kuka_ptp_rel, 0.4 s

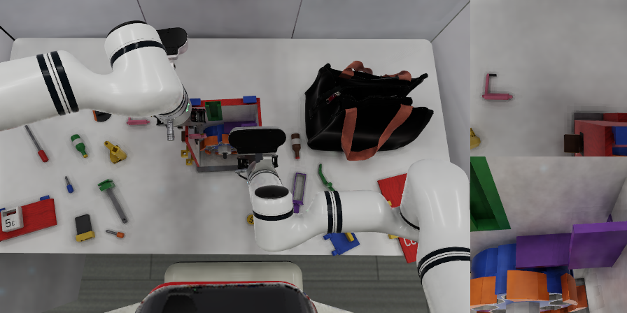R joints 53 109 -151 -95 -160 -83 -86, 355 -58 82, 50 2 -87, 4 -100 0, 15. L joints -90 -76 154 79 84 71 -252, 384 87 225, 17 1 -99, 5 -100 0, 15. Camera 147 -11 866, 25 0 -97, -1 -100 0

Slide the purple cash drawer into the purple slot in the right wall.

R: GRIP(15.3)
L: PTP_REL {A1 -5.57, A2 1.18, A3 0.22, A4 1.04, A5 -1.33, A6 6.26, A7 -4.37}
